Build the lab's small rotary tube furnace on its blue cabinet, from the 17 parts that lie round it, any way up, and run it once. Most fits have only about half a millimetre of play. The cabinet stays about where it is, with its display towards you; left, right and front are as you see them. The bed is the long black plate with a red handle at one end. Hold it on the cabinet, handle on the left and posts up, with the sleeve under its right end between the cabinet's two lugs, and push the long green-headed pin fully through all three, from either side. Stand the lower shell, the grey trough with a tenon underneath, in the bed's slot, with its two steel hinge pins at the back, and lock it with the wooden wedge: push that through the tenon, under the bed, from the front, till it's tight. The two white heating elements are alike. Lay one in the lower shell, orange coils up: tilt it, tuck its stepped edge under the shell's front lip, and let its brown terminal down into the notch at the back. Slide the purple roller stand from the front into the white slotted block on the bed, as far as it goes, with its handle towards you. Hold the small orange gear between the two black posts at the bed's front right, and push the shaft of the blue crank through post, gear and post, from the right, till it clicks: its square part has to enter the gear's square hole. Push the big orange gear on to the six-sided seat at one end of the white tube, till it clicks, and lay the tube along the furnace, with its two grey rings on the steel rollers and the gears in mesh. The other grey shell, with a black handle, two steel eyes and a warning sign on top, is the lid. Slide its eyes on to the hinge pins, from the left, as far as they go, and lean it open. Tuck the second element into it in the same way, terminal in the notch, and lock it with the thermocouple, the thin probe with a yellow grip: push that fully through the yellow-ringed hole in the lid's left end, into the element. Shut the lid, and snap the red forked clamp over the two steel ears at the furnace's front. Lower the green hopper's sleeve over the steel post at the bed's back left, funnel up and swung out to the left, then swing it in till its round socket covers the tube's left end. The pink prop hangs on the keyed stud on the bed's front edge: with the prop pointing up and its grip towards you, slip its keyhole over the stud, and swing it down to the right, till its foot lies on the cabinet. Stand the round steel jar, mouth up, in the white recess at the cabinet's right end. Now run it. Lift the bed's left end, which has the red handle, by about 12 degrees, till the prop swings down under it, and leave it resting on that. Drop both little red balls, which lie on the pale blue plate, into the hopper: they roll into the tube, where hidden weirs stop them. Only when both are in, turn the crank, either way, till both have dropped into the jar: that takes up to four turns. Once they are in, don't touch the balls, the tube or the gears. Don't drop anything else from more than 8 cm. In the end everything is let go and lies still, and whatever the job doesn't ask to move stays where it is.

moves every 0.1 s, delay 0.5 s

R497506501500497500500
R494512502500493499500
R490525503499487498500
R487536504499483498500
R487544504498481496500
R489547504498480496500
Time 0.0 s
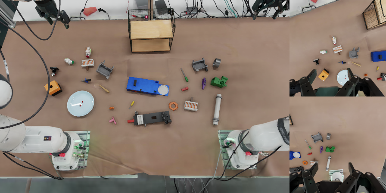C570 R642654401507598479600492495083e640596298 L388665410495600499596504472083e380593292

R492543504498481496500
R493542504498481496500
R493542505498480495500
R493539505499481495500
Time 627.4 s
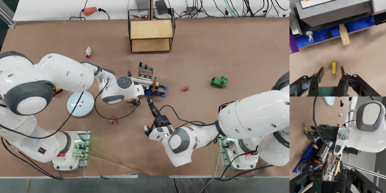C570 R503706319461527588471405516035e606597278 L474759331500600501588501452047e408604302

hold
L498499499
L498499498
L498499498
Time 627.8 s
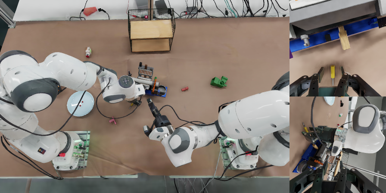C570 R503706319461527588471405516035e606597278 L476762333500600501588500452048e409606305

L498499498
L498499498
L498499498
L498499498
L498499498
L497499499501500500460
L497499500501500500460
L496499500500500500460
L493500500500500501469
L492501500500500501484
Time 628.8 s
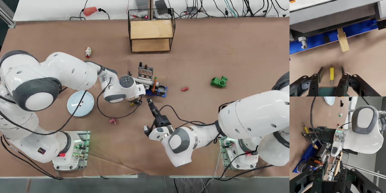C570 R503706319461527588471405516035e606597278 L476762333501600501588500452048e410607305

L492501500500500501491
L492501500500500501490
L492501500500500501490
L492501500
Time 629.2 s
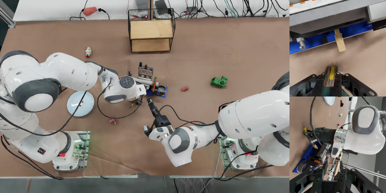C570 R503706319461527588471405516035e606597278 L478761333501600502588500452013e410606305

L493501500
L494501499
L495501499
L496501499
L496501499
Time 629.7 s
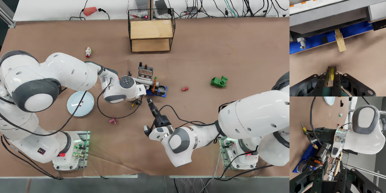C570 R503706319461527588471405516035e606597278 L478761333501600502588500452010e410606305

L498501499
L498501499
hold
hold
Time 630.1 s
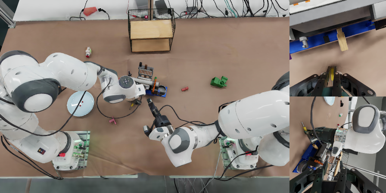C570 R503706319461527588471405516035e606597278 L477761333501600502588500452010e410606304

L500491499
L500481499
L500472500498495500490
L502463502498490500490
L504454506498484499490
L504450509498480499490
L504449512498477499490
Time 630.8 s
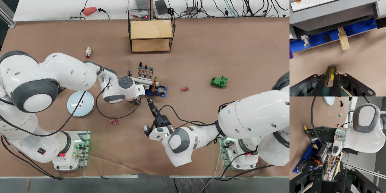C570 R503706319461527588471405516035e606597278 L475761333500600502588501452010e409605304

L504449514498475500490
L504452517498473500490
L506453519497473500490
L508456522497473500490
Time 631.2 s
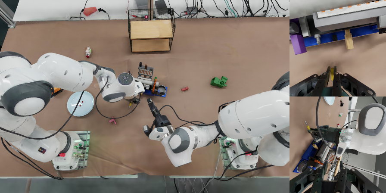C570 R503706319461527588472405516035e606597278 L474755333498600499593502462010e406602300

L509458525497473499490
L509460529497473499490
L509462531497473499490
L508464533496473500490
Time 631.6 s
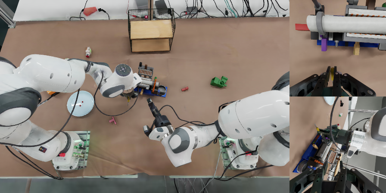C570 R503706319461527588472405516035e606597278 L471744337496600497599504486010e401597293

L509466533496474500490
L509469534496474500490
L510471535496474500490
L511475537496473500490
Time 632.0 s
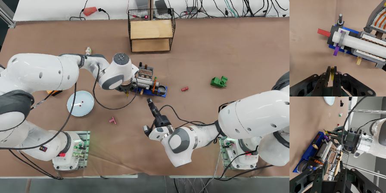C570 R503706319461527588472405516035e606597278 L468734344494600495599507513010e398595290

L512479538496473500490
L513484540496473500490
L514488541496474500490
L514491543496474500490
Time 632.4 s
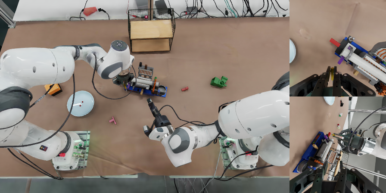C570 R503706319461527588472405516035e606597278 L465727353491599492592511539010e397595291

L515493544496474501490
L516495544496474501490
L517497544497475501490
L518498534497483500490
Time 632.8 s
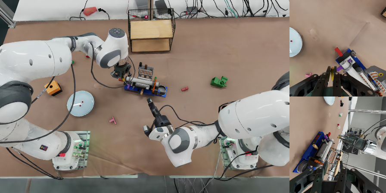C570 R503706319461527588472405516035e606597278 L461722363490599489577515562010e397596294

L523500530497484500490
L526501526498484501490
L527500524498485501490
L529500519499487501490
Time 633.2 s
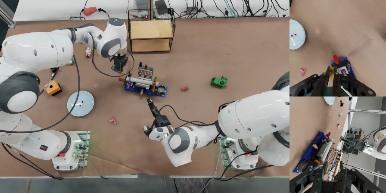C570 R503706319461527588472405516035e606597278 L459721374489598484557519580010e398600301

L530499515499489500490
L530497511499491500490
L526496509499494499490
L525494507499497498490
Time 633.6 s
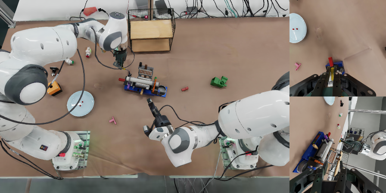C570 R503706319461527588472405516035e606597278 L460722381489598481540522589010e401604308

L524494506499498498490
L525494505
L525494505
L523494506
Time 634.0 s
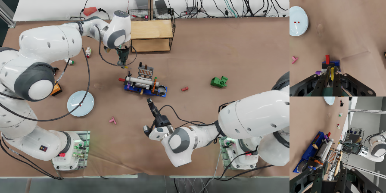C570 R503706319461527588472405516035e606597278 L464724383488597479529523593010e403607311

L520495506
L518495507
L517495507
L517495507
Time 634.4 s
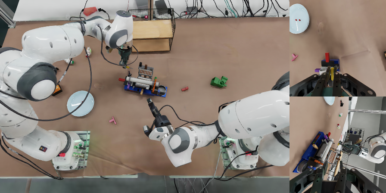C570 R503706319461527588472405516035e606597278 L466724383488597479527523593010e404608312

L516495507
L514495505
L510496503
L506497500
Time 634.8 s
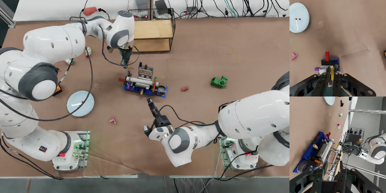C570 R503706319461527588471406516035e606598278 L467724383488597479527523593010e405609312

L503498499
L501498498
L499499498
L499499498
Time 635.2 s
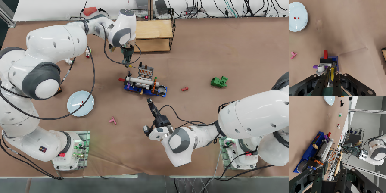C570 R503706319461527588471406516035e606598278 L470723384489597479527523593010e406610313

L498499499
L498499499
L498499499
L498499499
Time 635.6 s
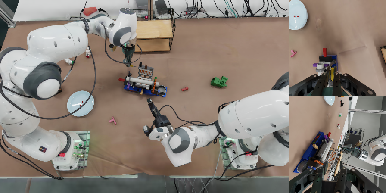C570 R503706319461527588472406516035e606598278 L472723385490597478527523593010e406611314

L498499499
L498499499
L498500499
L498500498
L499500498
L500499498
L500499498501500500490
L501499499
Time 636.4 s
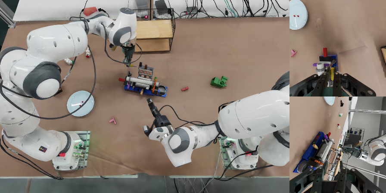C570 R503706319461527588472406516035e606598278 L472722384490597478527524593010e406611314

L502499499502500499490
L503498499
L504498500503499498490
L504499500503499498490
L504500500504499498490
L503500500503499499490
L503501500
L502501500
L502501501
L502501501
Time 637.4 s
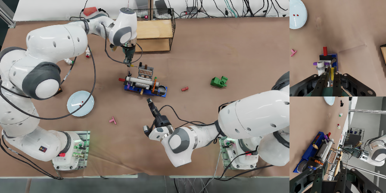C570 R503706319461527588472406516035e606598278 L473722384491597479527523593010e406610313

L502501501
hold
hold
hold
hold
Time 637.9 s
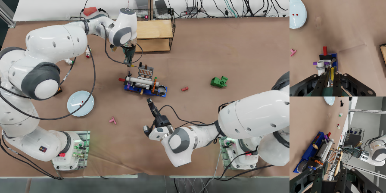C570 R503706319461527588472406516035e606598278 L473722384492597479528522594010e406610313

hold
L498500501
L498500502
L499501502
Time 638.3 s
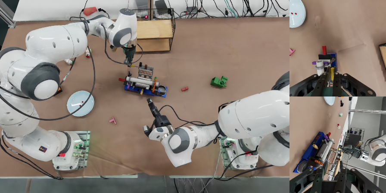C570 R503706319461527588472406516035e606598278 L474722384493598481527521594010e406610313

L499500501
hold
hold
L501500500
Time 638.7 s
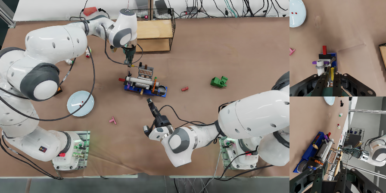C570 R503706319461527588472406516035e606598278 L474722384492598481527520594010e406609312

L501500500501500499490
L502500500
hold
L501500499
L501500499
L502500499
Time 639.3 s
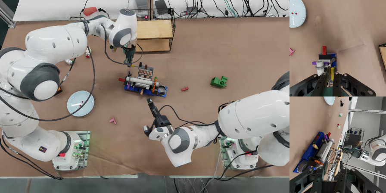C570 R503706319461527588472405516035e606598278 L474722384492598481526520594010e406609312

L502500499
L502500499
L503500499
L503500499
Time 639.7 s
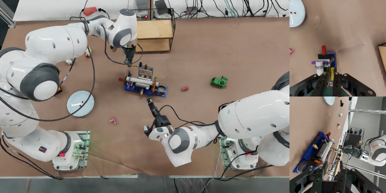C570 R503706319461527588472405516035e606598278 L474722384493598482527519594010e406609312

L503500499
L503500499
L503500500
L503500500
L503500500
L505500500
L506500499
L508500499
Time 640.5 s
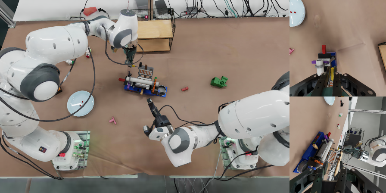C570 R503706319461527588472405516035e606598278 L475722384493598482527519594010e406609312

L509500499
L508500499
L507500501
L505500502
L504500503
L503500503
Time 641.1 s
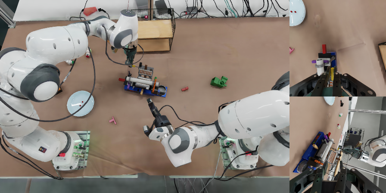C570 R503706319461527588472405516035e606598278 L476722383493598482526519595010e407609312

L503500503
L503500503
L503500503
L503500503
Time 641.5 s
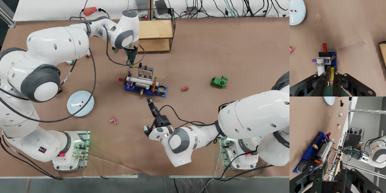C570 R503706319461527588472405516035e606598278 L477722382493598482526519595010e407609312

L503500503
L502500502
hold
hold
L500498499
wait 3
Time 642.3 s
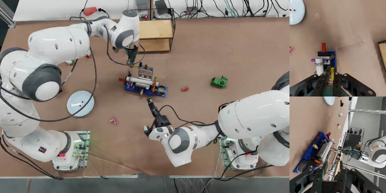C570 R503706319461527588472405516035e606598278 L478722383493598482526519595010e407610312

hold
hold
hold
L501499500
